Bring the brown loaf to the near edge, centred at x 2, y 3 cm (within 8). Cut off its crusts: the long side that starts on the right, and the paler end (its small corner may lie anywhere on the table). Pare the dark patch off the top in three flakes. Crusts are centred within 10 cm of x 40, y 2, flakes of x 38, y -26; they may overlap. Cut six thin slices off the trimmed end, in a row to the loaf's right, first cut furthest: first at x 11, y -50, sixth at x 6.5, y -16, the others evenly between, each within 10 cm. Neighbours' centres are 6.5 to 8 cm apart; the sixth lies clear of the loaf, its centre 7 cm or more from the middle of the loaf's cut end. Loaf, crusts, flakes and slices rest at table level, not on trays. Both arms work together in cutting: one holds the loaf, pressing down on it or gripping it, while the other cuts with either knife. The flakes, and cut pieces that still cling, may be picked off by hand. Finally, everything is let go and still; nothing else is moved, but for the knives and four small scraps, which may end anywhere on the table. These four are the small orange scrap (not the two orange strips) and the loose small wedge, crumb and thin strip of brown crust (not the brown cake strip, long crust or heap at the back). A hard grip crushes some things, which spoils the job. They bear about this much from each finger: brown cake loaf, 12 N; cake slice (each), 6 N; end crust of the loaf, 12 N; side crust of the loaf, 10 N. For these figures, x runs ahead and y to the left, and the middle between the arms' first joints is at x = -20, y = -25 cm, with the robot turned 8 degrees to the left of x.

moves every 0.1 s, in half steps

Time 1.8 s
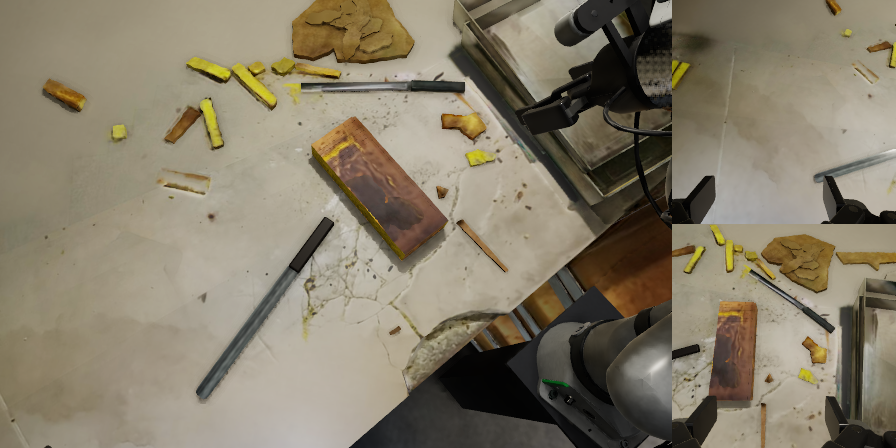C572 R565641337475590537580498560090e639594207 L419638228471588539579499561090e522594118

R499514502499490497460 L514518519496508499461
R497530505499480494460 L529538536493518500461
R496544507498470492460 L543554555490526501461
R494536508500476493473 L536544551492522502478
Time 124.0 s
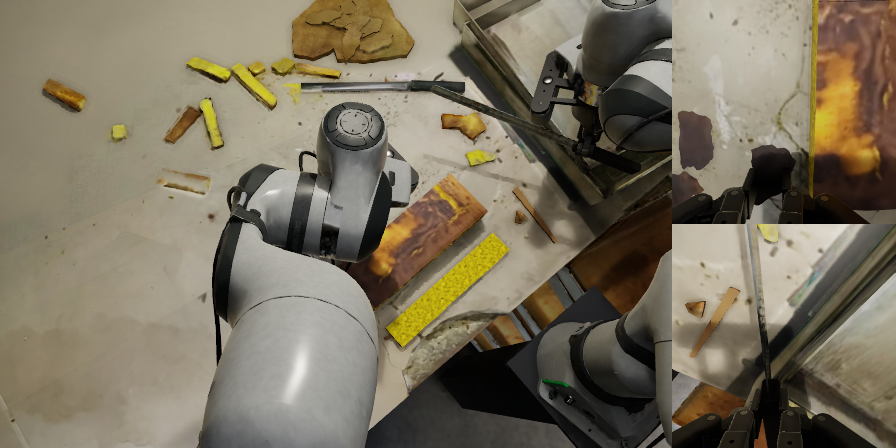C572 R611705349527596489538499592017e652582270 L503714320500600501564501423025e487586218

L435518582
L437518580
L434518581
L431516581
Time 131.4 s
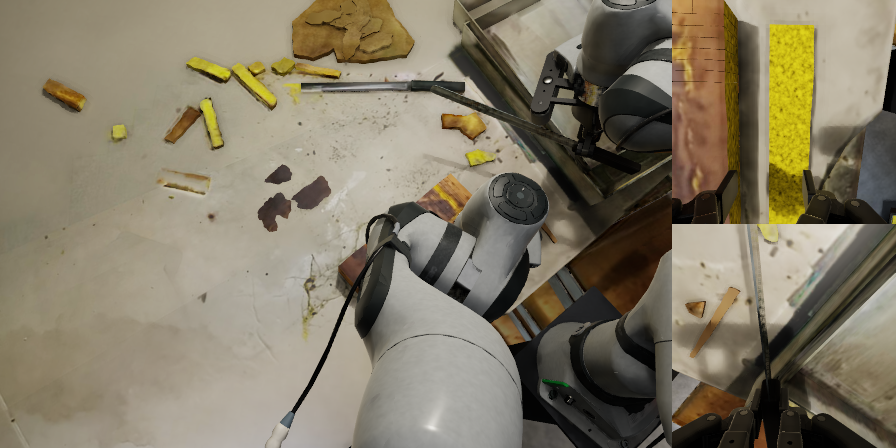C572 R611705349527596489538499592017e652582270 L549722296499600497565498424058e502585215

L514492478
L516494477
L512494479
L507492483
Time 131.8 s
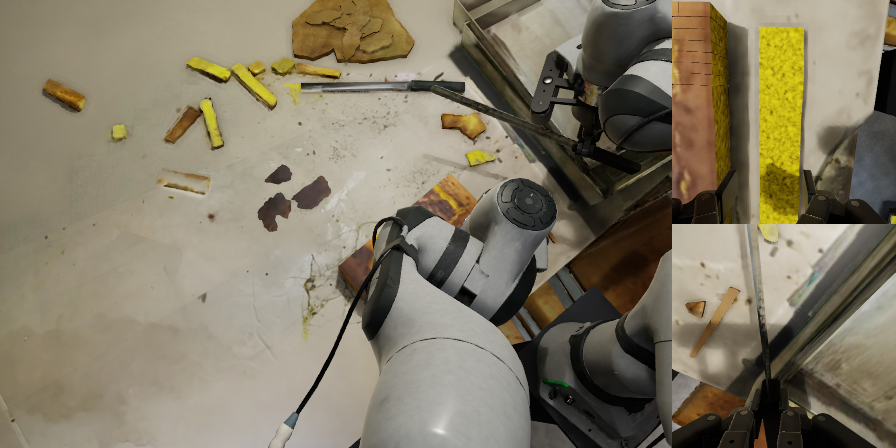C572 R611705349527596489538499592017e652582270 L552722294499600497565498424058e502585214

L503490488
L499490490
L499490490
L499490490
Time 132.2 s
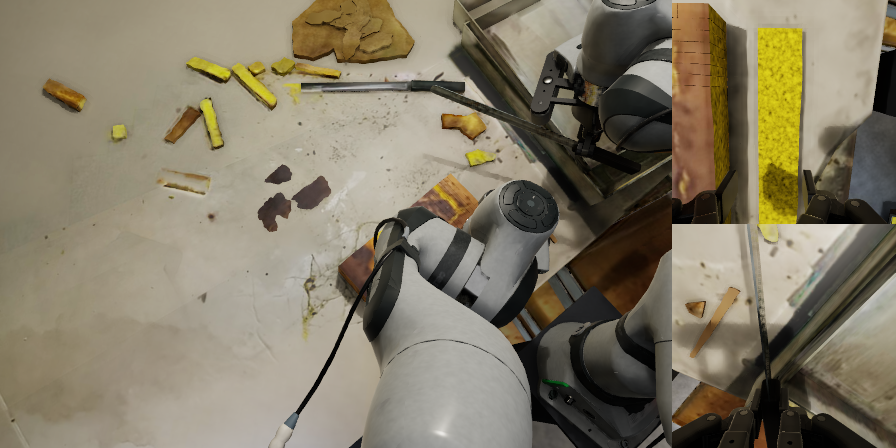C572 R611705349527596489538499592017e652582270 L552722294499600498565499424058e502585214

L499492490
L499494490
L499496494
hold
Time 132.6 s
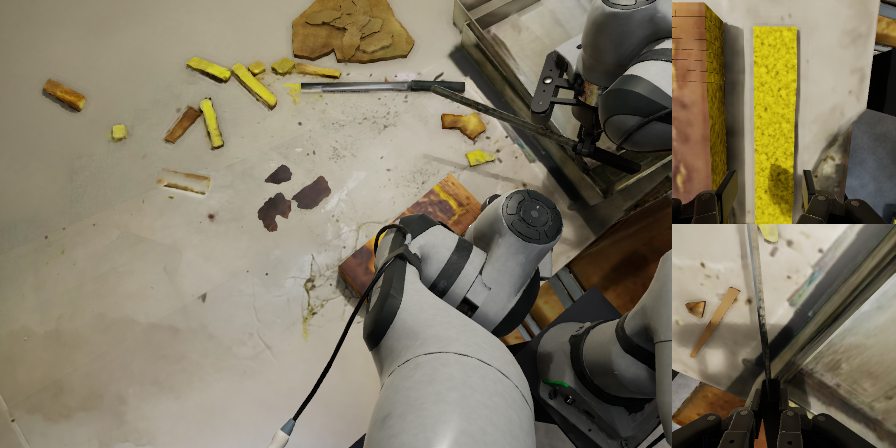C572 R611705349527596489538499592017e652582270 L552721292499600500565500424058e502583212

hold
L499502504
L499504504
L499504504
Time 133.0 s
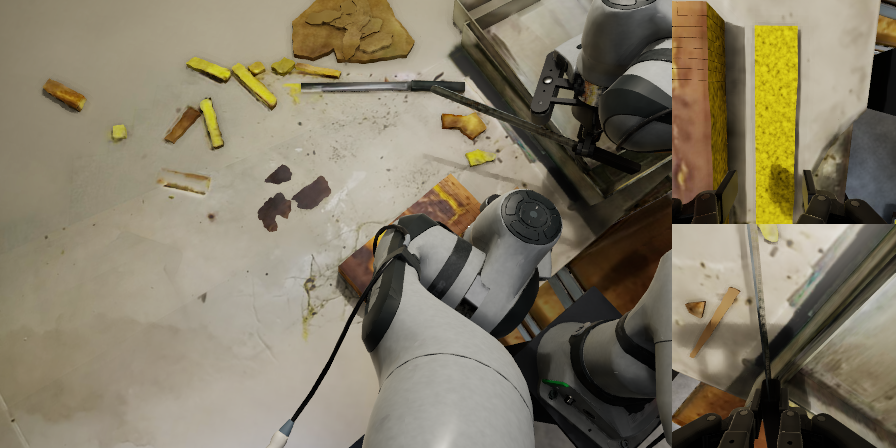C572 R611705349527596489538499592017e652582270 L552721292499600500565500424058e502583212

L502504504
L502504504
L503504502
L503504502
L503504502
L502504504
L502504504
L502504504
L502502504
L502502504
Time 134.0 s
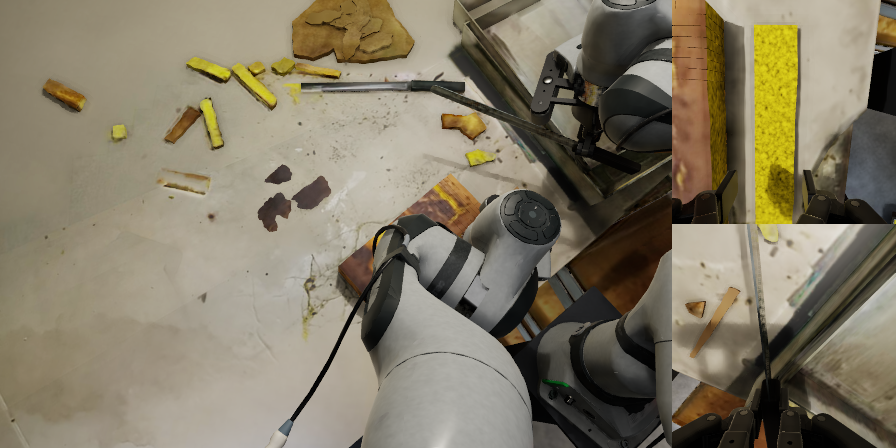C572 R611705349527596489538499592017e652582270 L552721292500600499565500424058e502583212

L502500504
L502500504
L502498504
L501500503
hold
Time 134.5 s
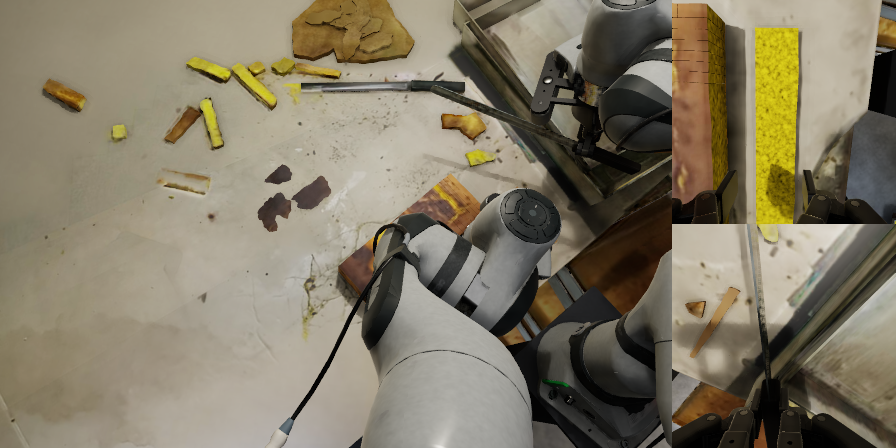C572 R611705349527596489538499592017e652582270 L552721293500600500565500424058e502584213

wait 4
L498522499
L499544497
L501566498
L503578499500502500500
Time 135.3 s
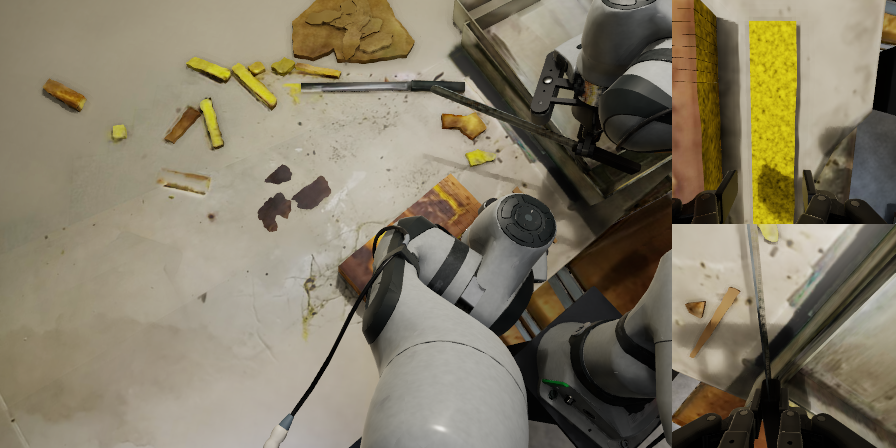C572 R611705349527596489538499592017e652582270 L552726292500600499564499423058e503586215

L502568501
L501552503
L500536507
L500524507
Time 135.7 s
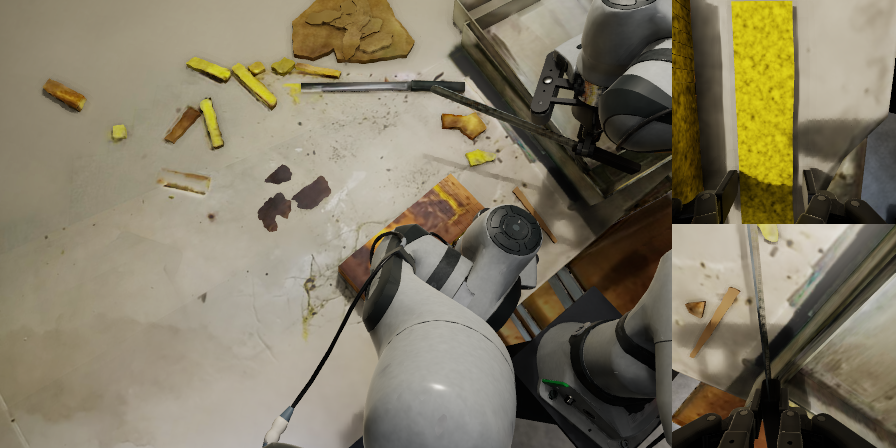C572 R611705349527596489538499592017e652582270 L552735292500600498563498422058e504590220

L498514506
L498506506
L498502506
L499500504
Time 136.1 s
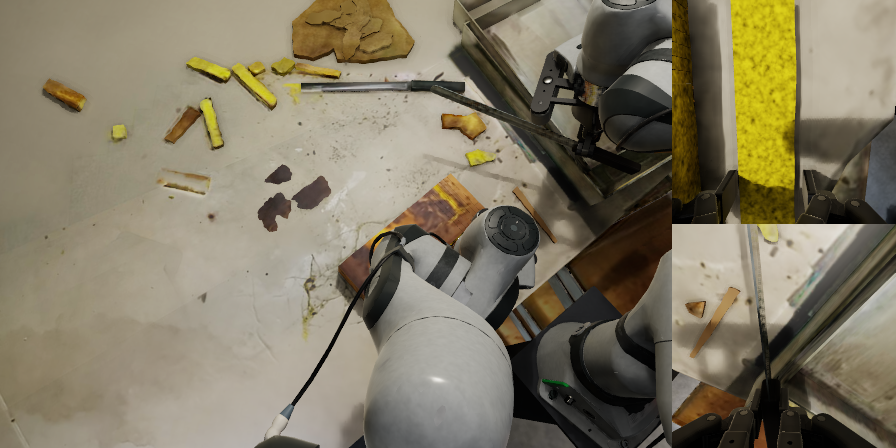C572 R611705349527596489538499592017e652582270 L552736292500600498563498422058e504591221

L498500503503498502488
L498500503503498502488
L499500502503498502489
hold
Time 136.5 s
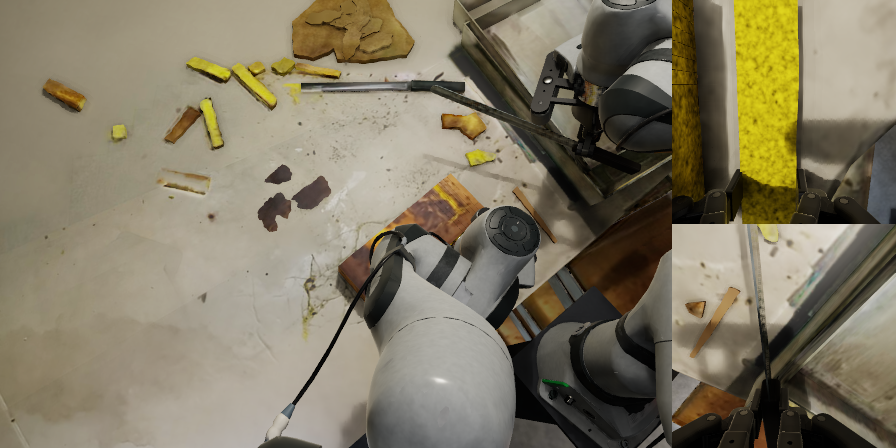C572 R611705349527596489538499592017e652582270 L552736293499600499564500423047e504591220

hold
hold
hold
hold
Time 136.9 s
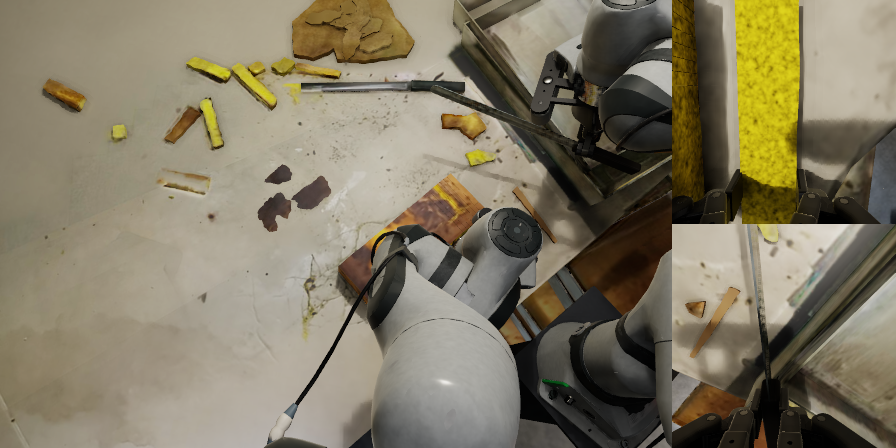C572 R611705349527596489538499592017e652582270 L552737293499600500564500423047e505591220

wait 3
L498500496
L498490496
L498480496
L498456496
L498430496
L497408493
L496394488
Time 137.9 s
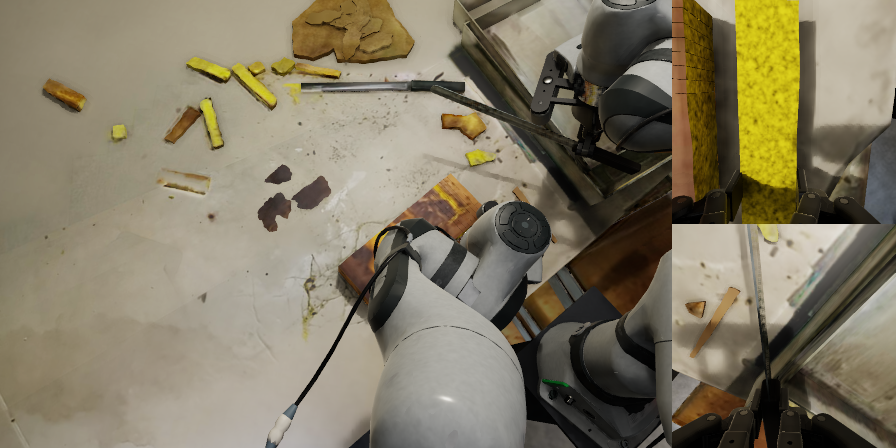C572 R611705349527596489538499592017e652582270 L553729295499600502564502423047e504588217

L495418482
L495446479494498498500
L496476478493498496500
L496494478492498494500
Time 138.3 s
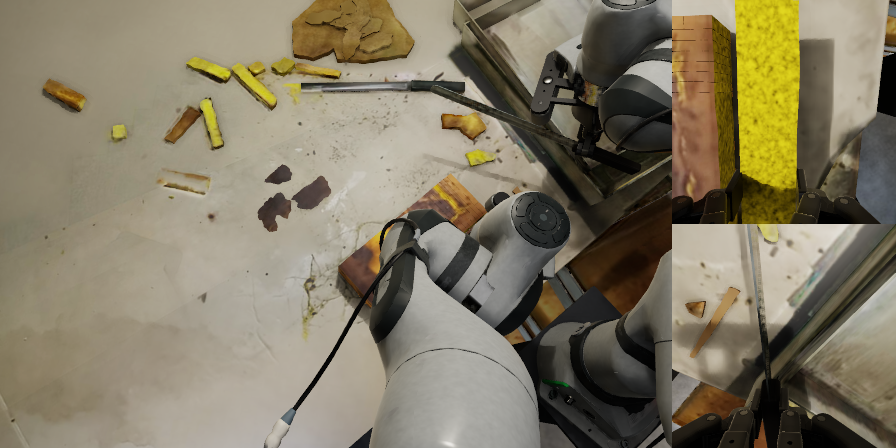C572 R611705349527596489538499592017e652582270 L552721295497600503563504423047e503584213

L497498479492498494500
L499496483492498494500
L501492488493500496500
L500492493
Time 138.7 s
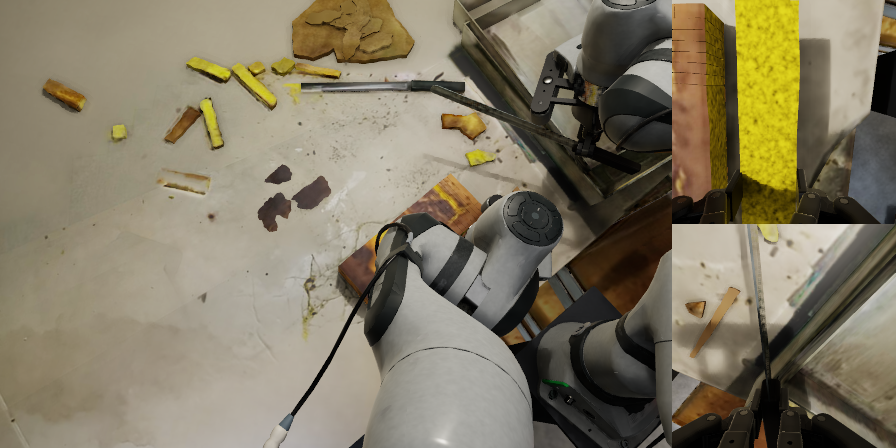C572 R611705349527596489538499592017e652582270 L552722293499600500565501424047e502584213

L499492494
L499492497
L499496497
hold
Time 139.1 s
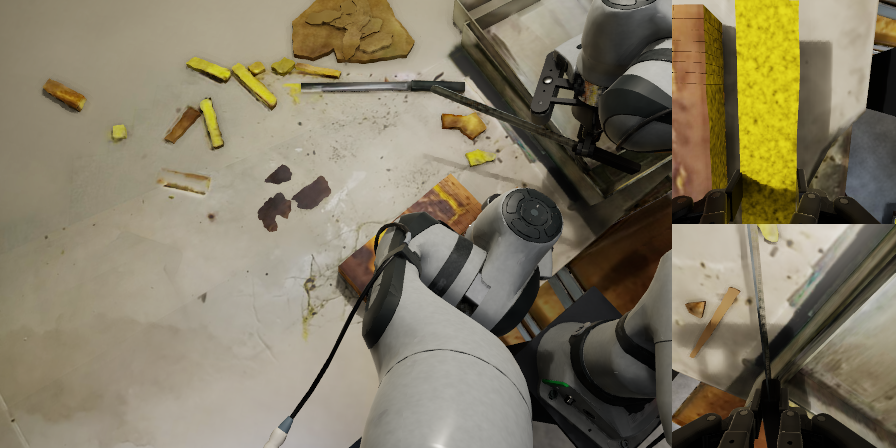C572 R611705349527596489538499592017e652582270 L552721293500600499564500423047e502583212

hold
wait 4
L474492507
L444482511
L418474515
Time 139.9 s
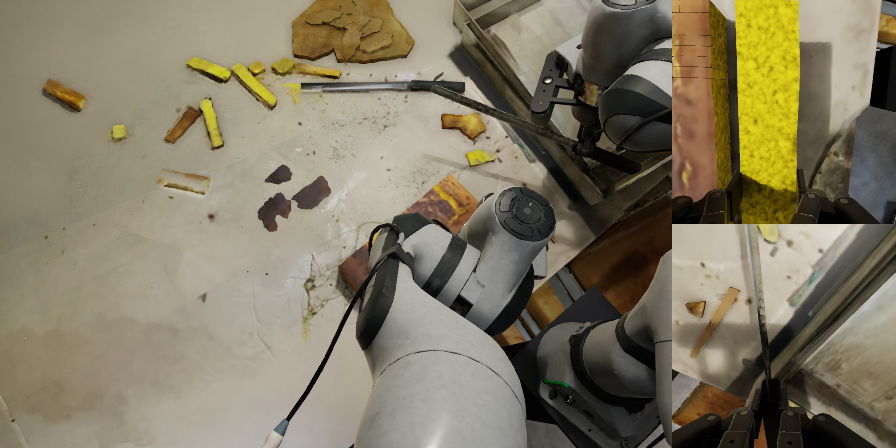C572 R611705349527596489538499592017e652582270 L549720293500600499564499423047e500583212

L427476511
L421480510
L421484507
L412488509502502501500
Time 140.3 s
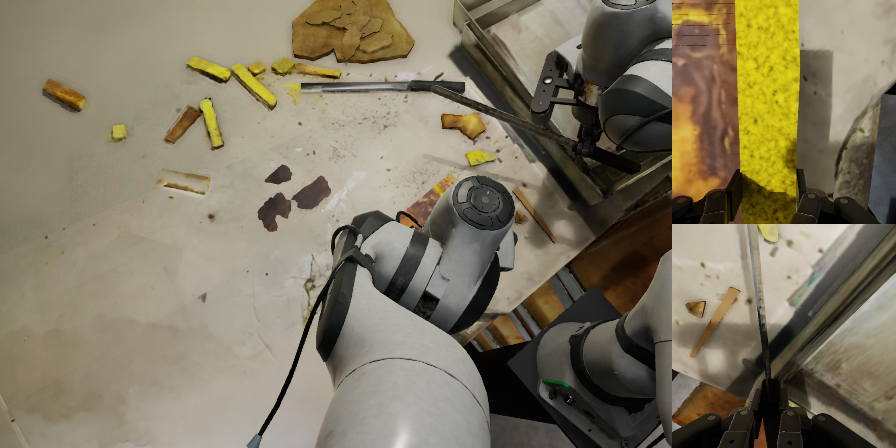C572 R611705349527596489538499592017e652582270 L537717295500600499564499423047e496580209

L431490506
L427494509502502501500
L425498512502504501500
L415500515
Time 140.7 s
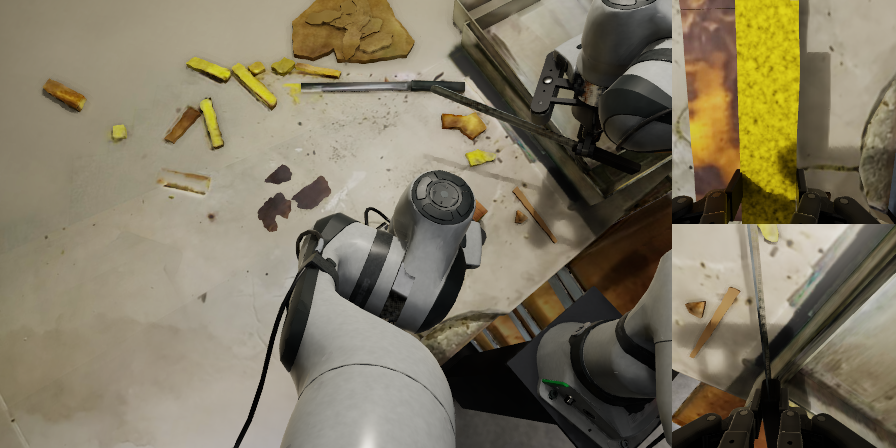C572 R611705349527596489538499592017e652582270 L527716296499600499563500422047e493579208

L432500515
L430500515503502499500
L426500518503504499500
L416502518
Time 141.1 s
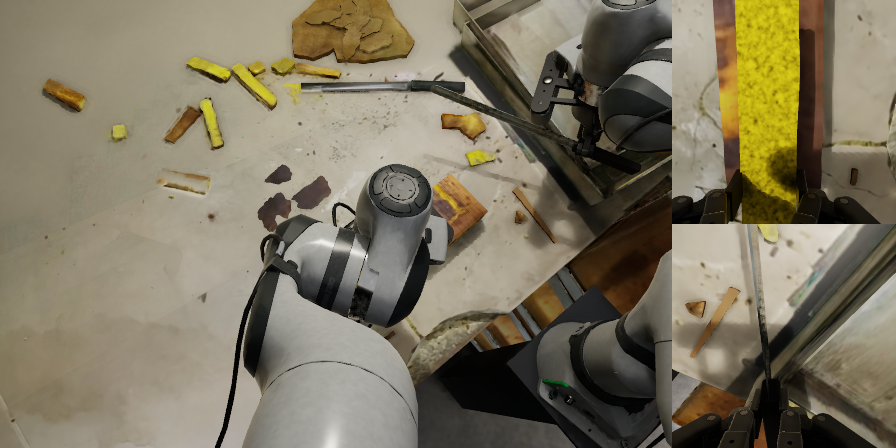C572 R611705349527596489538499592017e652582270 L513717298499600498561499421047e489578208

L431502516
L428502517504502498500
L427500519504504498500
L417500519
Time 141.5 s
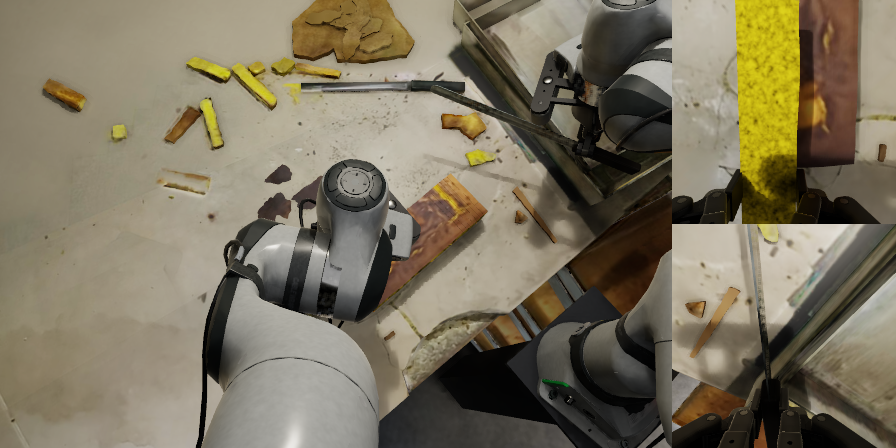C572 R611705349527596489538499592017e652582270 L502717300500600498560499420047e486578208

L433500518
L428502517504502501500
L426502520504504501500
L415502522
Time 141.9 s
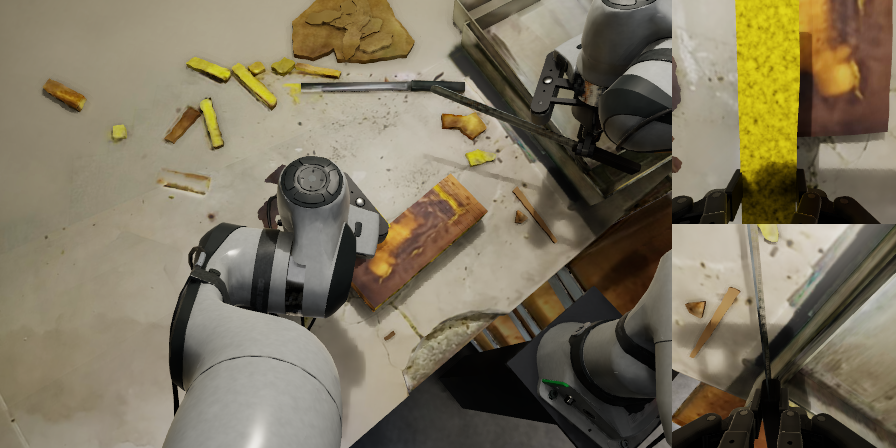C572 R611705349527596489538499592017e652582270 L490717301500600498559499419047e483578208

L432502519
L429504523503504499500
L426504528
L416506532
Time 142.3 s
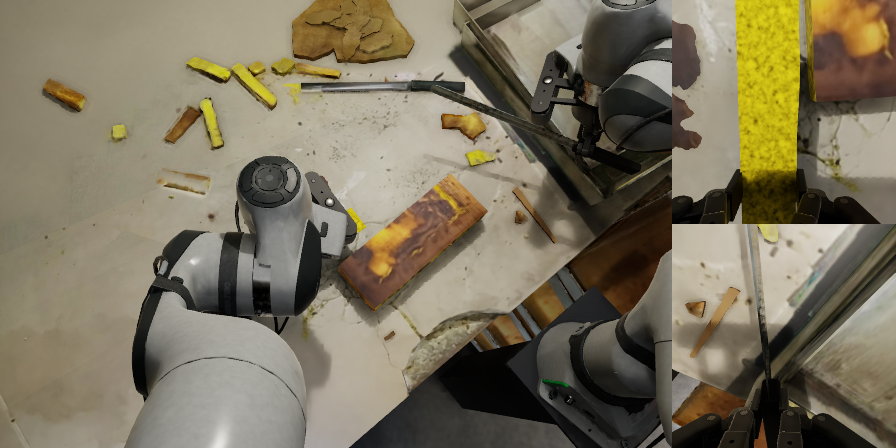C572 R611705349527596489538499592017e652582270 L479717301500600499557499418047e480578208

L430506533502502501500
L426508535502504501500
L423512535
L414516539
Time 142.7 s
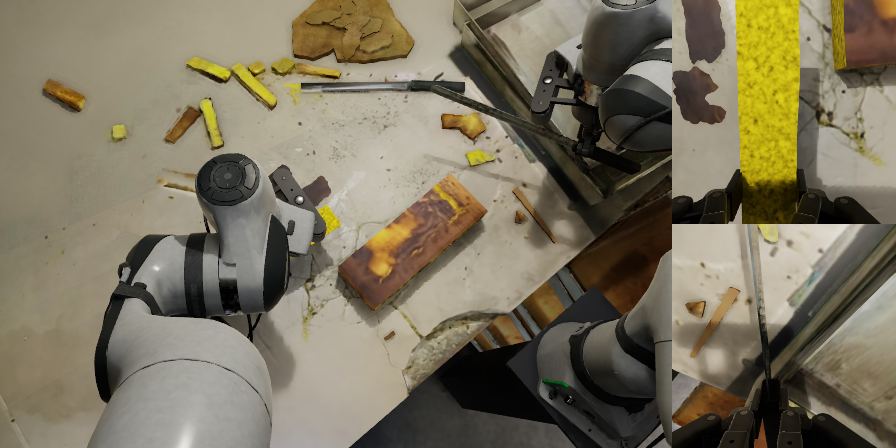C572 R611705349527596489538499592017e652582270 L468716303499600500556500417047e477579208

L429518534
L425520536498504499500
L422518537
L411518539
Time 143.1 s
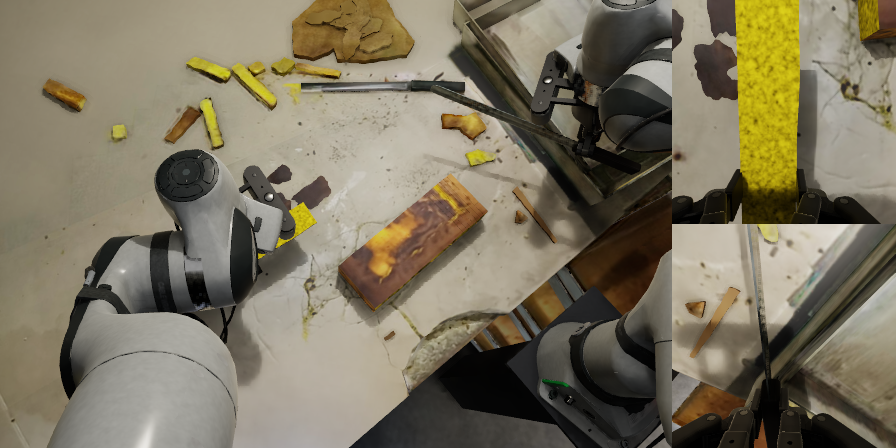C572 R611705349527596489538499592017e652582270 L456716305500600500554500416047e473580210

L426516535497502501500
L423518535499504502500
L421518536
L408518537498504499500
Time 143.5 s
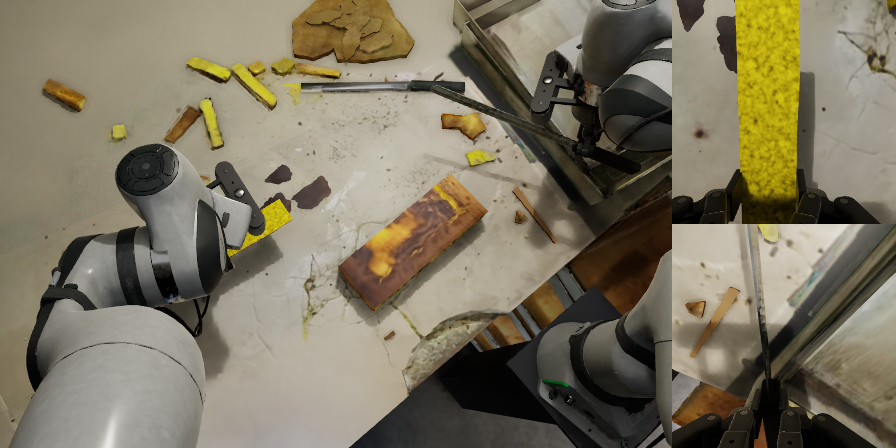C572 R611705349527596489538499592017e652582270 L445716307500600501553501415047e469582211

L423518532
L417520534498504499500
L416520535
L408520537497504501500
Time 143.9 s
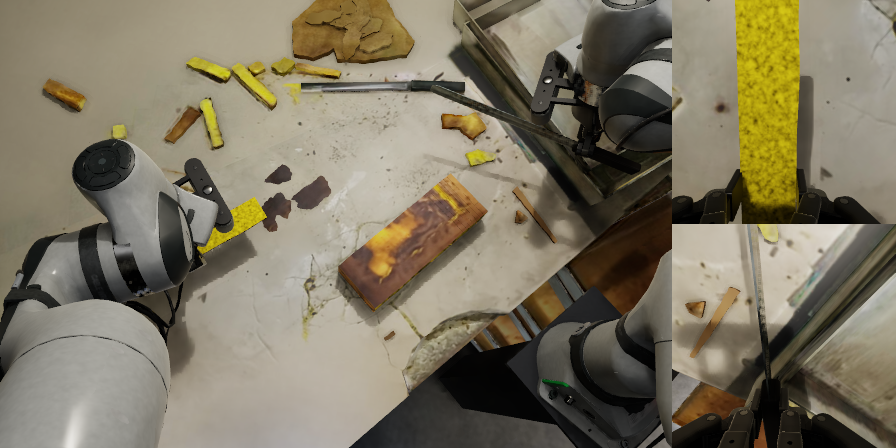C572 R611705349527596489538499592017e652582270 L433717308500600500551500414047e465585213

L424520534
L421526536
L416532535499504502500
L406538536
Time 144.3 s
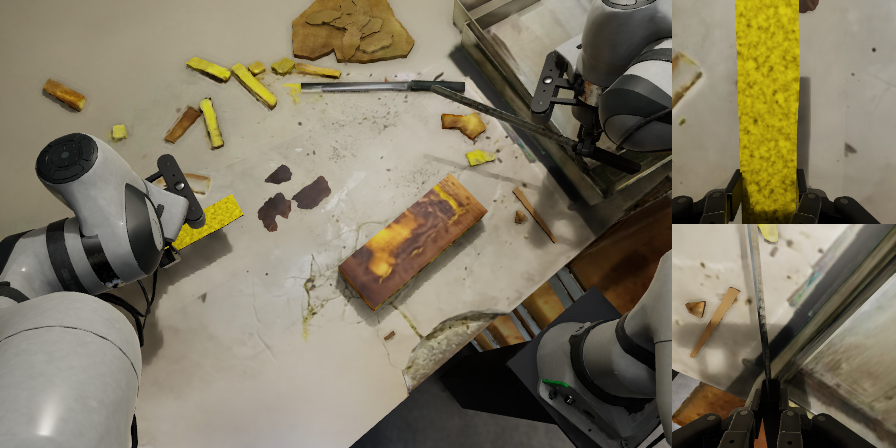C572 R611705349527596489538499592017e652582270 L424717310500600500550500414047e461588215

L406554533
L414564531
L431566531
L448568530
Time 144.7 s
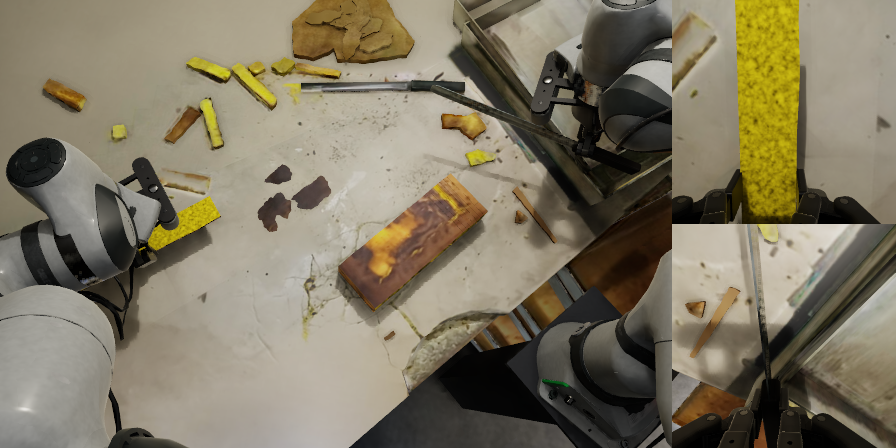C572 R611705349527596489538499592017e652582270 L412722312500600500550500413047e456593219

L461562529
L468556527
L470548523
L471542522
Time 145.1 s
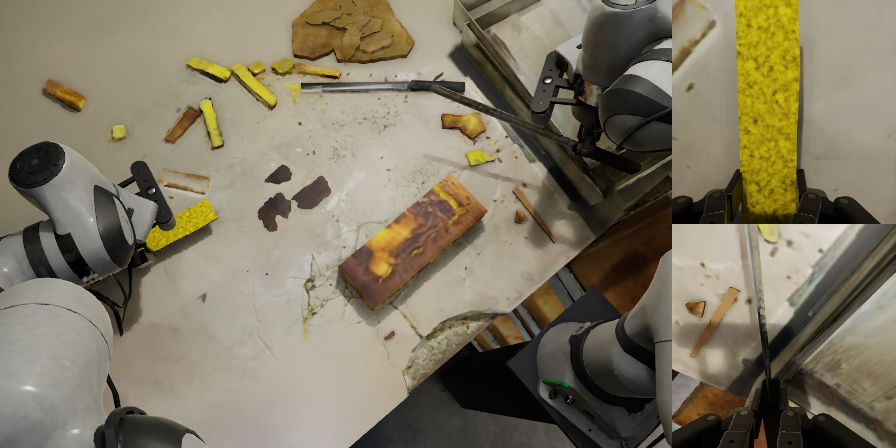C572 R611705349527596489538499592017e652582270 L409729313501600499550499413047e453599222

L474536521
L477536520
L479536520
L481540518
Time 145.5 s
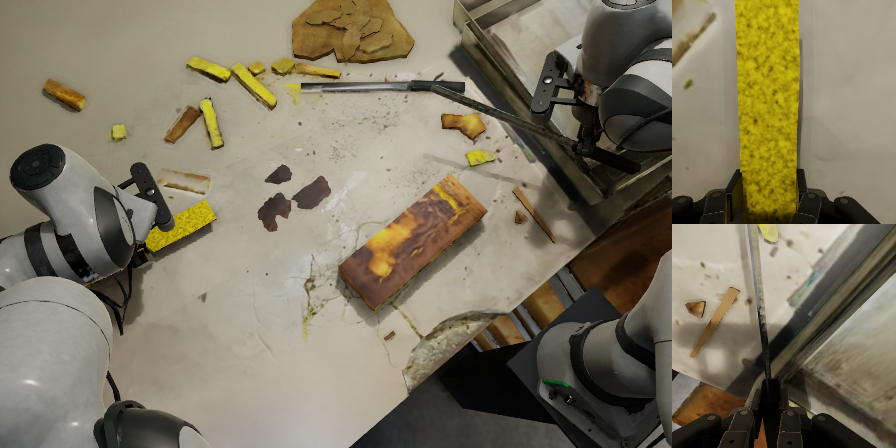C572 R611705349527596489538499592017e652582270 L409731313501600499550499413047e452600223

L481538518
L481534518
L481528518
L481524518501502503514
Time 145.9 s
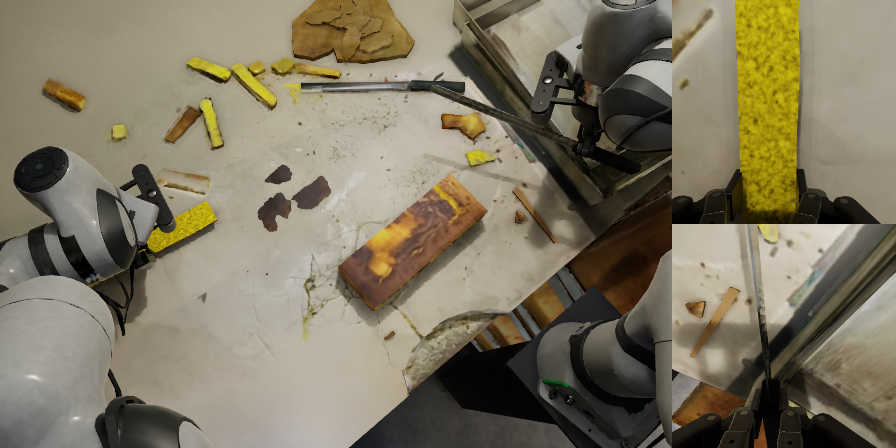C572 R611705349527596489538499592017e652582270 L408733313501600499550499413047e452601224

L482522517501502503514
L482522517501502503513
L484520513
L489518509
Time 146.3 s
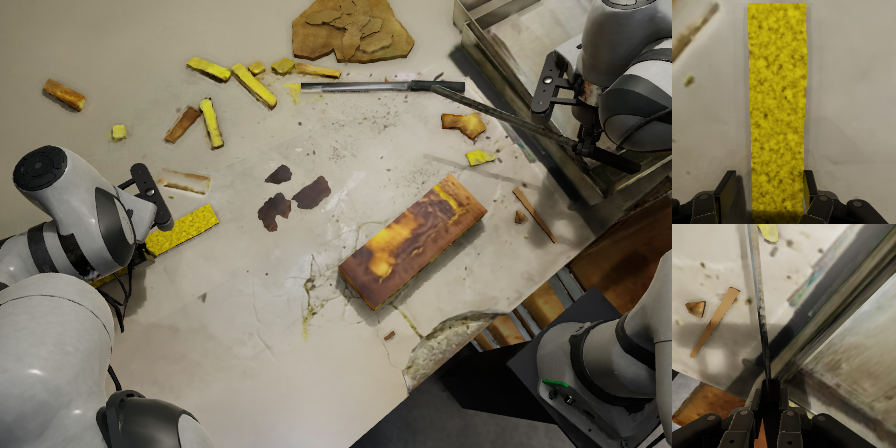C572 R611705349527596489538499592017e652582270 L407734315501600500549500413060e451603225

L494510506
L496502502
hold
hold
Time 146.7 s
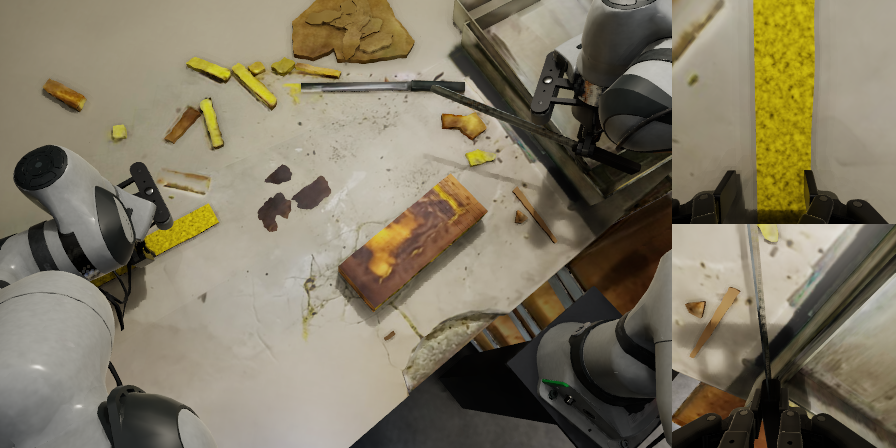C572 R611705349527596489538499592017e652582270 L406736316500600500549500413060e451605226

hold
L501500496
L501500496
L501500496
L501500496
L501500496
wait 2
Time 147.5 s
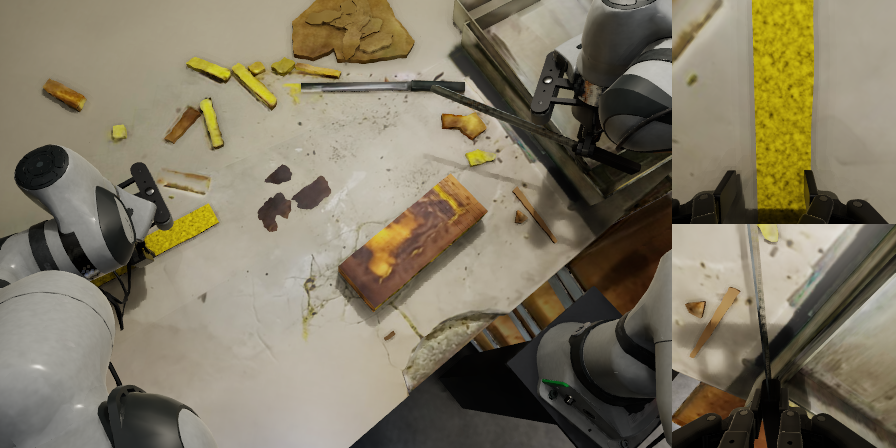C572 R611705349527596489538499592017e652582270 L406736316500600500549500413060e451605226

hold
L502500497
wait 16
L504470498
L506440499
L524420500500500500460
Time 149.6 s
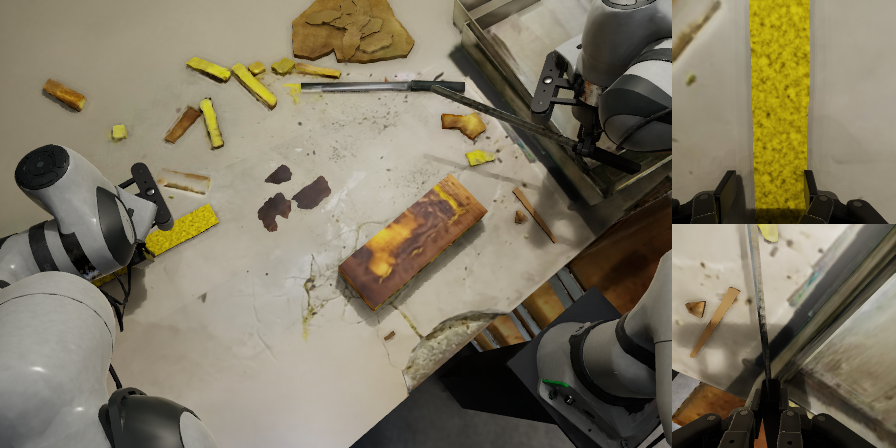C572 R611705349527596489538499592017e652582270 L406735315500600500549500413060e451604226

L543404500500500500460
L552410501500500500460
L569424501498500499460
L579438500499500497474
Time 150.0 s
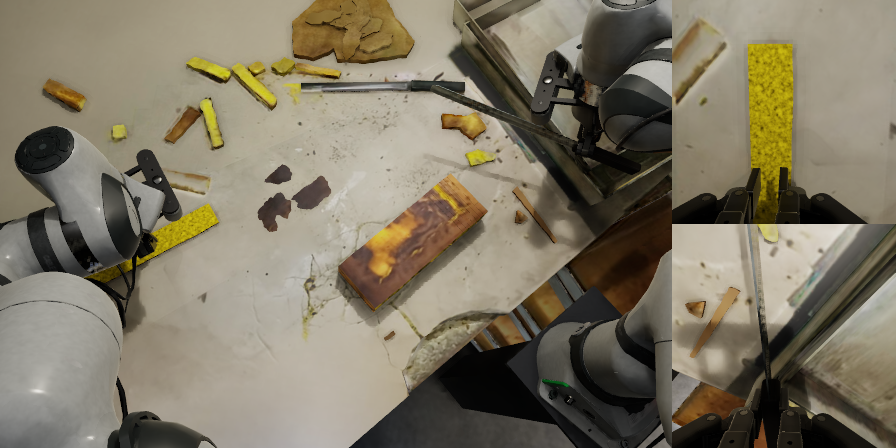C572 R611705349527596489538499592017e652582270 L414722316499600500549500413013e457596221

L587446500499500497481
L568458500501500498494
L568458500
L571456502
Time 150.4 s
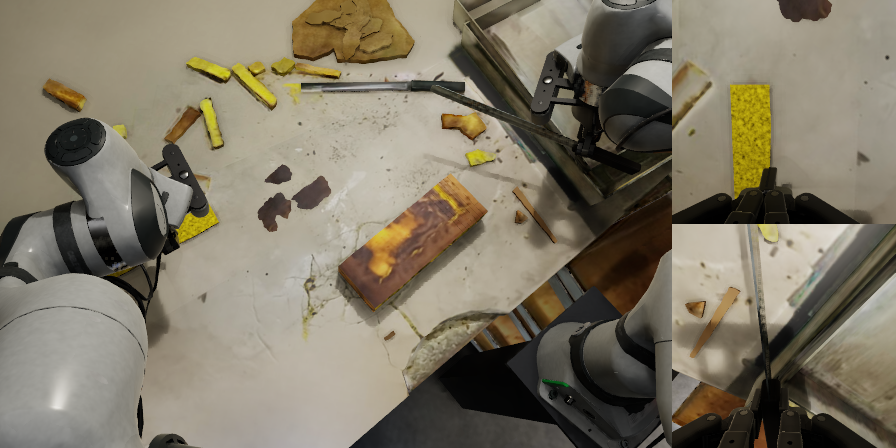C572 R611705349527596489538499592017e652582270 L425718315499600499549500413001e461591219

L580454503
L566460506
L570462506502500497500
L573466506504500493500
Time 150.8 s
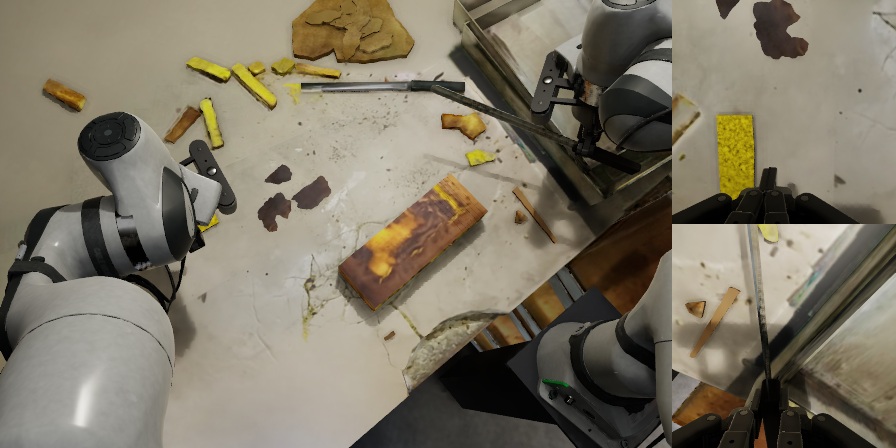C572 R611705349527596489538499592017e652582270 L437714315500600499550500413001e466587216

L584466508506498492500
L569470508507498493500
L576472512509496489500
L583476512512494486500
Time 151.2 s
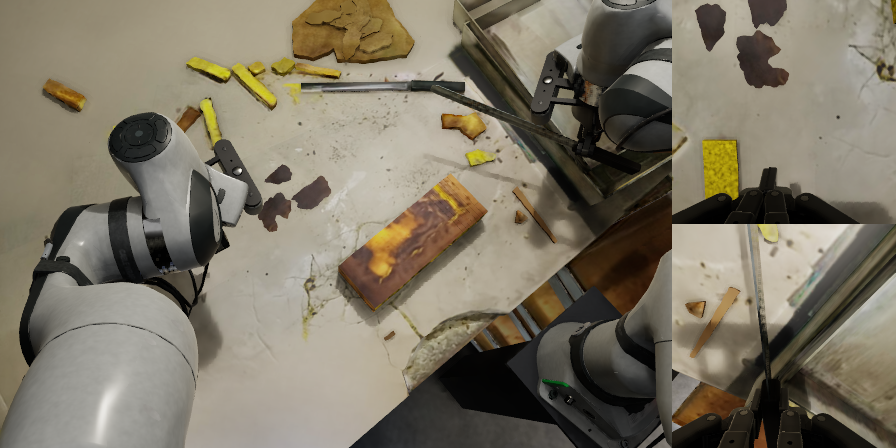C572 R611705349527596489538499592017e652582270 L448713314502600501550500413001e469584214

L596478514514494483500
L579480515512494486500
L582480514510494485500
L585478516511494483500
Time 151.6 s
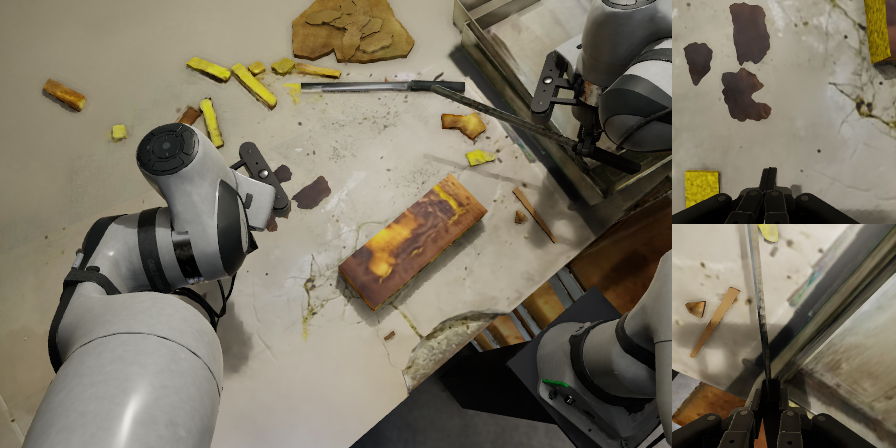C572 R611705349527596489538499592017e652582270 L459713314506600504551500414001e471582212

L596478519514494483500
L577478518513494485500
R480502484502510501490 L581478516513494485500
R456504468502518501490 L585478516511492483500
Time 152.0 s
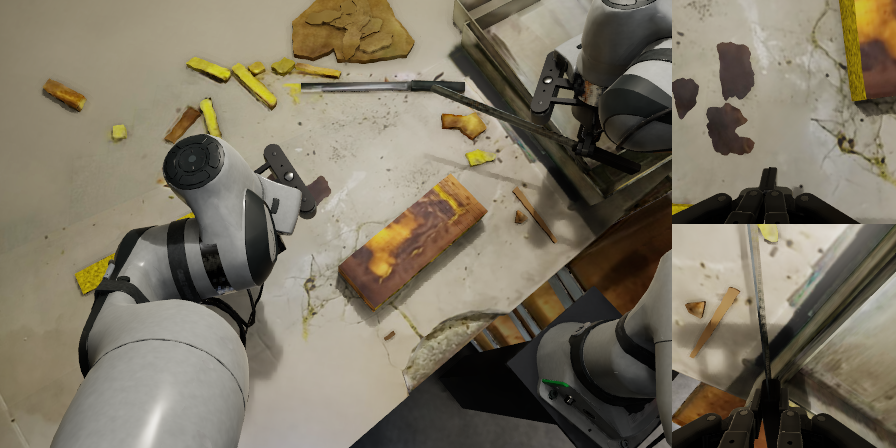C572 R611705349527596489539499592017e652582270 L472713314512599508553500415001e473581211

R436506452502526504490 L594478517512492482500
R437508453501524503490 L579476519512494486500
R434510448501526503490 L581476519512494486500
R430512443502528504490 L586476519513492485500
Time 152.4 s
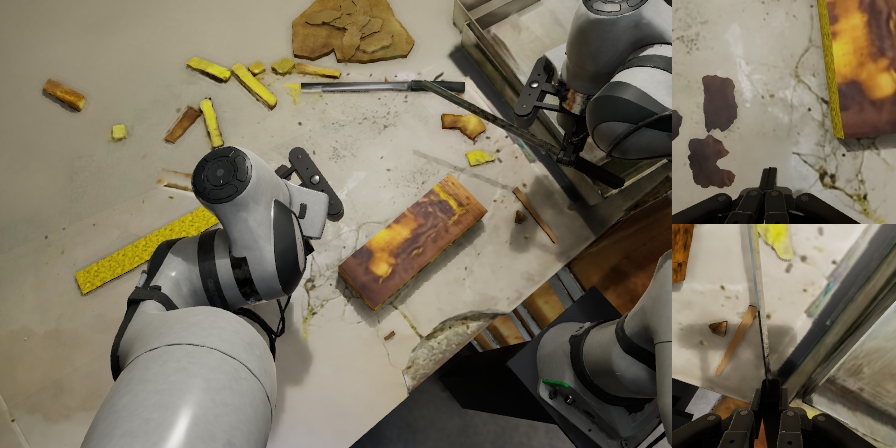C572 R603705343525596486549499587017e651581270 L484713314517598512555501416001e475580210

R423514439502532504490 L596476519512492482500
R435512449503526502490 L577476518510494485500
R432514450502526504490 L579476519512494486500
R429514448504528505490 L582474521512492486500
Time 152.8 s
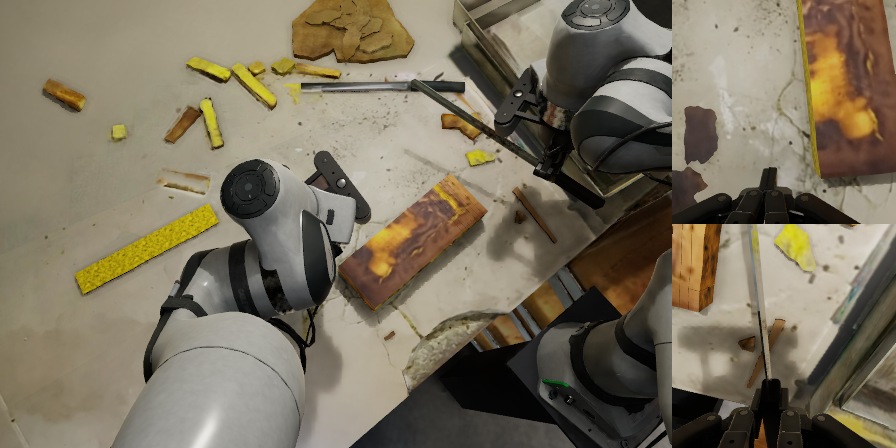C572 R594706337523596484559499581017e650580271 L496714314522596516556501417001e477580210

R423514443504532505490 L596474521513492485500
R437514450503526502490 L579474519510492485500
R437518450503528502490 L583476520510492485500
R437522450502530504490 L585476521511492483500
